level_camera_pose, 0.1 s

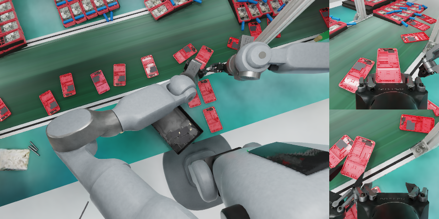R 261 725 319, 2 96 28, 98 3 -18, 82. L 169 743 372, 38 65 66, 86 2 -51, 61. Camera 805, 0 98 19, 100 0 0
R565681330502596528598503482082 L542686343538565566586502449061

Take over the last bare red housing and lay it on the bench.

R556676342508598518590501456082 L548684329536564567588499453050
